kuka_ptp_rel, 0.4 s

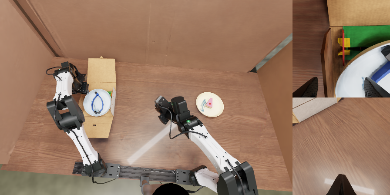R joints 27 80 51 -16 -22 -21, 318 -24 178, 46 61 -65, 82 -58 4, 0. L joints 25 132 114 -67 2 22, 431 446 86, 11 -2 -99, 5 -100 3, 50. Camera 17 28 932, 44 2 -90, 8 -100 2

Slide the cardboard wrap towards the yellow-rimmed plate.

L: PTP_REL {A1 0.67, A2 0.73, A3 1.17, A4 0.02, A5 -1.50, A6 -0.22}
L: GRIP(50.3)
